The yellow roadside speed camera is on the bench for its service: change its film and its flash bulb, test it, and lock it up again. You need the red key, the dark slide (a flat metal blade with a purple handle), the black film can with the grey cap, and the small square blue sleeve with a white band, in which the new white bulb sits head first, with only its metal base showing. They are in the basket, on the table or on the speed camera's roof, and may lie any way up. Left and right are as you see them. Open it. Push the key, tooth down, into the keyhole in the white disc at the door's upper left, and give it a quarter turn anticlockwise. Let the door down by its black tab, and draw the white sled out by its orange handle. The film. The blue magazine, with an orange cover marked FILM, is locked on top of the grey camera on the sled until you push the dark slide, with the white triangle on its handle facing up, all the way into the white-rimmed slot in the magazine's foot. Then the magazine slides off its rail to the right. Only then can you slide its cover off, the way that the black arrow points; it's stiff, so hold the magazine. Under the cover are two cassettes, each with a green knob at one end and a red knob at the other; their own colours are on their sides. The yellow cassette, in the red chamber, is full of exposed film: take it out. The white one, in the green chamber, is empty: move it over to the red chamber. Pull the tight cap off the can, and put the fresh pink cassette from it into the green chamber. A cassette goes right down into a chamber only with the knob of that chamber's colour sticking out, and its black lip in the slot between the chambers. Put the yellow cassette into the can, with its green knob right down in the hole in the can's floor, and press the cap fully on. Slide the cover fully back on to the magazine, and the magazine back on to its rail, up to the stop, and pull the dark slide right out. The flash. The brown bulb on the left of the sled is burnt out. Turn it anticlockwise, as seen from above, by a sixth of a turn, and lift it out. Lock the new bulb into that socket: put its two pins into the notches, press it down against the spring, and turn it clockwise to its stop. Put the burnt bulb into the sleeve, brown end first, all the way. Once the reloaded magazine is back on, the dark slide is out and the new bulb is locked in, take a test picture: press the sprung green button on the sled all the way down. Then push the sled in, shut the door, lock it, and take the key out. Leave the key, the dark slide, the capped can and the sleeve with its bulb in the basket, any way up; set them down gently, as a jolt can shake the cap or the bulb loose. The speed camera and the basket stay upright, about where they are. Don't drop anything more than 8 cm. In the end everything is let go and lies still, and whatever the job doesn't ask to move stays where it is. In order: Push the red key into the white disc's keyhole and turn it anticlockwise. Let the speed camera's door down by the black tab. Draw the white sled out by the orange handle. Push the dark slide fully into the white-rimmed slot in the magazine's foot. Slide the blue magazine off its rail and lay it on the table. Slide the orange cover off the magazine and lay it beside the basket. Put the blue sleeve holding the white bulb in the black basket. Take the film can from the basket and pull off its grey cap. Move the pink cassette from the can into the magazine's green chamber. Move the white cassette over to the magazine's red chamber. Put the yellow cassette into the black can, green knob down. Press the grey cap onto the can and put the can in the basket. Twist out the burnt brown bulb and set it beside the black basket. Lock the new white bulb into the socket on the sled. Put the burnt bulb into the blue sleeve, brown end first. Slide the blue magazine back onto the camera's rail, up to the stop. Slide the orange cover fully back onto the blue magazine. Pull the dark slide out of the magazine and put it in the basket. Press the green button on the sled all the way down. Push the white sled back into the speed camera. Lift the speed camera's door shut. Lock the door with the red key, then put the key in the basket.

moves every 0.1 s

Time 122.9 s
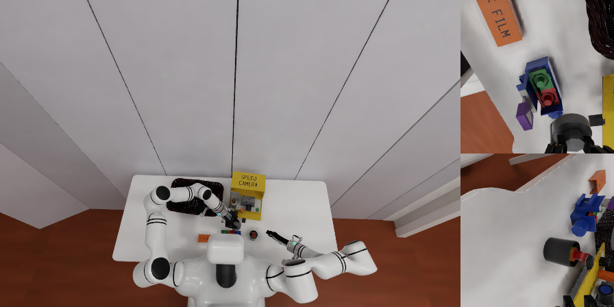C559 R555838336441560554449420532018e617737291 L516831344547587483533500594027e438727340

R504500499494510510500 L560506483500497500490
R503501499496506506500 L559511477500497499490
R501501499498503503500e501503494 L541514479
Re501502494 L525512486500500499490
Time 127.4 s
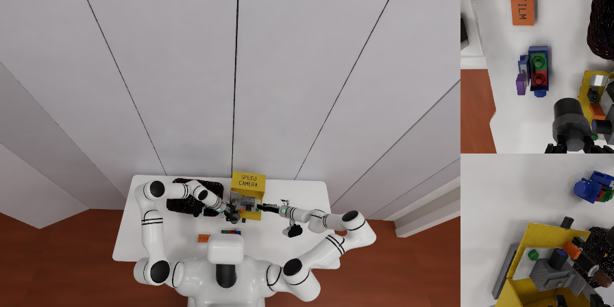C559 R544815365441568542420450469034e609711310 L511815350548588497505501600027e435706338

R496489513505492495500 L446494531501483501490
R498496505502496498500 L443499530501483501490
R497496503 L446497531501484500490
R498499499 L444499531500483500490
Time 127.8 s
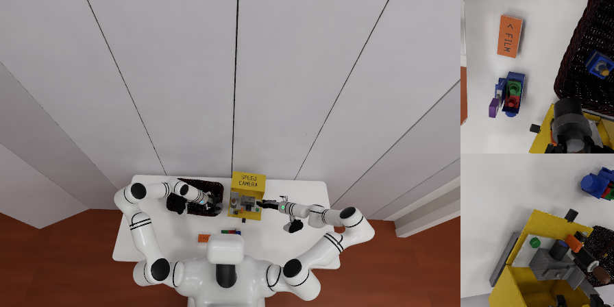C559 R543813368441569542420455461034e606708312 L490814363546588509482500598027e420704333

L444499531500483500490
L443499530501483499490
L443500529501484499490
L446507527501485499490
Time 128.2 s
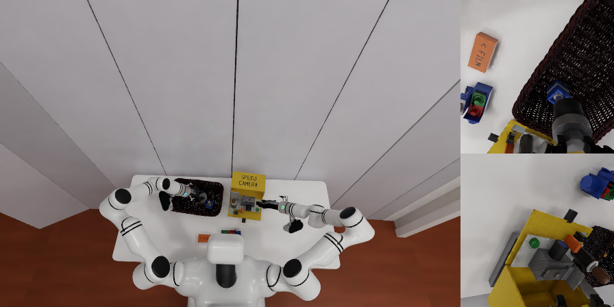C559 R543813368441569542420455461034e606708312 L465814379543588522457499590027e407707327

L451512525501485498490
L457521519500487498490
L461527517500489498490
L466533514499490498490
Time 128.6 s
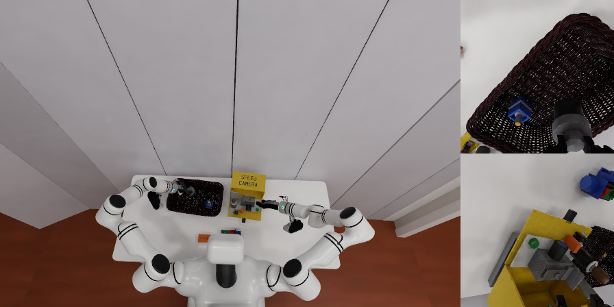C559 R543813368441569541420455461034e606708312 L448822389540586531442498582027e401716325

L467535513499489498490
L475534510500492498490
L481532507500494498490
L492527501499496498490
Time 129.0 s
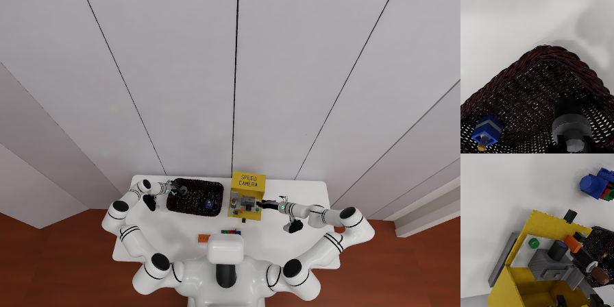C559 R543813368441569541420455461034e606708312 L438833395538585535434498575027e400729324

L500524498
L504515498
L502508498
L501503500
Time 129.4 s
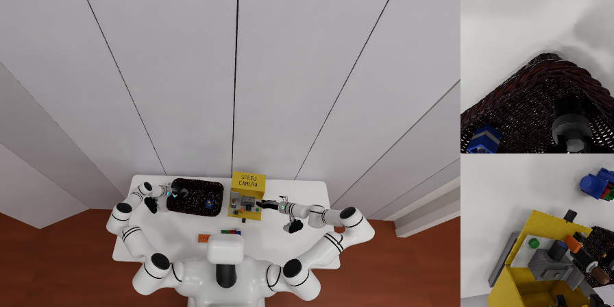C559 R543813368441569541420455461034e606708312 L437840394539585535433500574027e401735325

hold
L501500500500500500514
L501499500500500500513
L501499500500501500510
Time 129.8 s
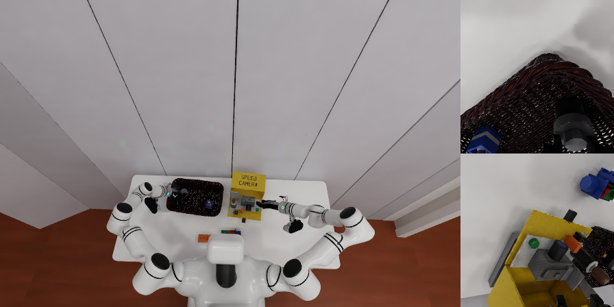C559 R543813368441569541420455461034e606708312 L438841394539585535433500575037e401735325

hold
hold
hold
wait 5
R493500501500500496500 L500494500
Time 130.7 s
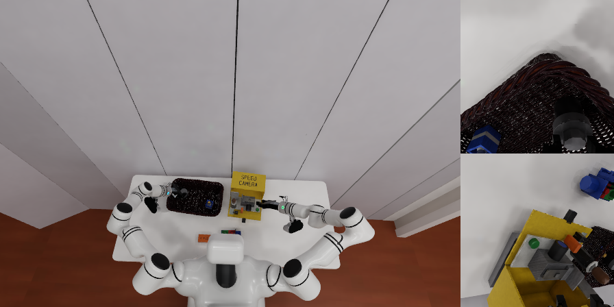C559 R542813368442570541419456461034e606709312 L438840394539585534434500575038e401734325

R487501501499500493500 L500489500
R469500503498500486500 L498483502
R457503503498500479500 L497480502
R446504498495500476500e455521541 L496486502
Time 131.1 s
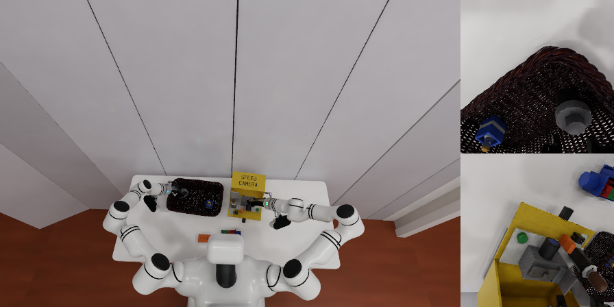C559 R531812370455580540413469462034e604711316 L439835394539585534434501575038e400730325

R447508499495499472500 L496495502
R442504500496496477500 L498500500
R451507500496496481500
R471513500497497490500
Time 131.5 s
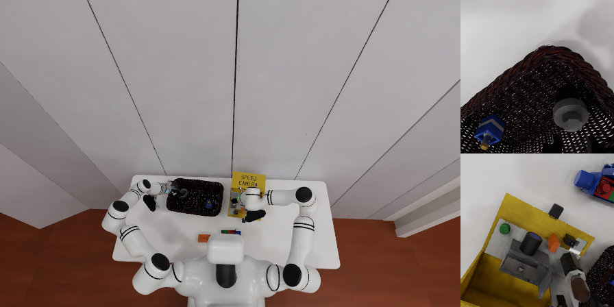C559 R512816372486594532407499462034e570714334 L438833394539585534434500575038e400729325

R486518500499499497500
R497521504
R495520505
R497512502
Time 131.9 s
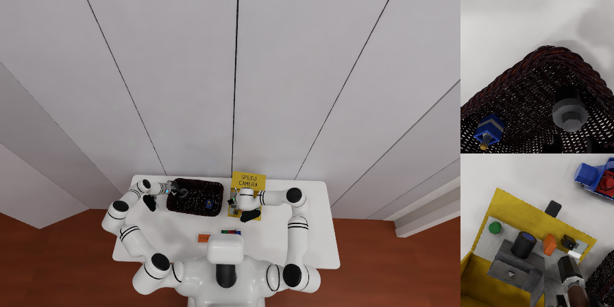C559 R510823374488594532407501462034e564718336 L438833394539585535434500575038e400728324

R499505499
R499501499500500500466
R499501499500500500466
R499501499499500500478
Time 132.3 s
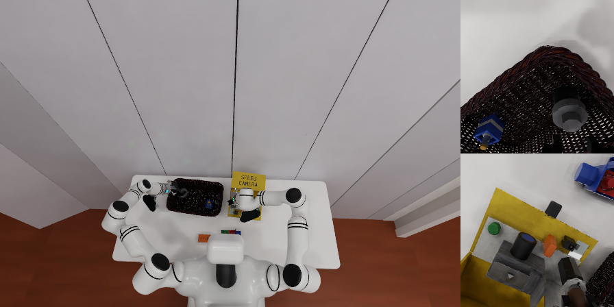C559 R509824374488594532407501462022e564719336 L438833394539585535434500575038e400728324

R499500499499500500479
R499500499500500501479
hold
hold
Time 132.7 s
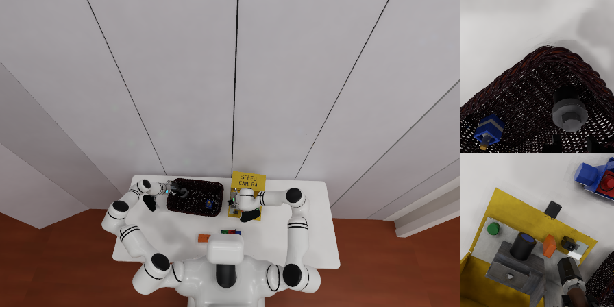C559 R509824374487594532407500462022e565719336 L438833394539585535434500575038e400728324

hold
hold
R499500499500492500490
R499500499500485500490
R500500500499484500490
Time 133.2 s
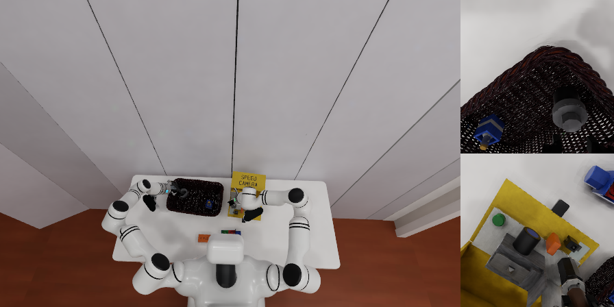C559 R509824374483594530415501448022e567719335 L438833394539585535434500575038e400728324

R500500500499484501490
R500500500499484501490
R500500500500484501490
R500500500500484501490
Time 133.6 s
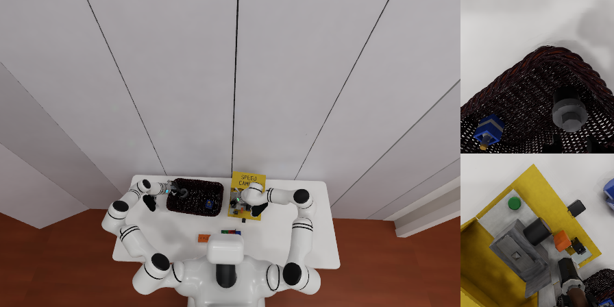C559 R509824374476594524432501427022e571720335 L438833394539585535434500575038e400728324

R500500500499484500490
R500500500499484500490
R500500500500484501490
R500501499500484501490
